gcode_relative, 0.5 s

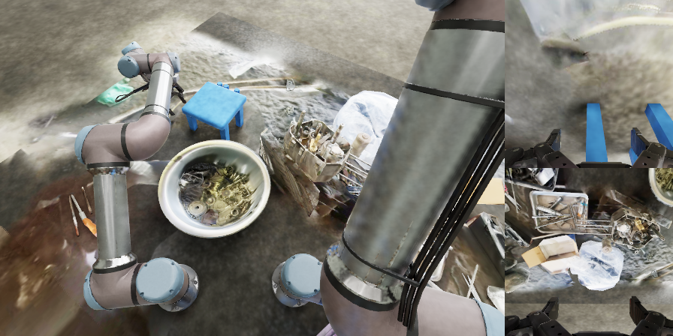R 262 -469 720, 40 -29 -87, 58 81 0, 88. L 765 265 108, -29 -49 -82, 86 -51 0, 87. Camera -105 -47 974, 52 -3 -85, -3 -100 1

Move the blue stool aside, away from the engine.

T2 G91 G1 X0.4 Y0.6 Z0.4 A0.3 B-0.2 C-0.3 S87.5
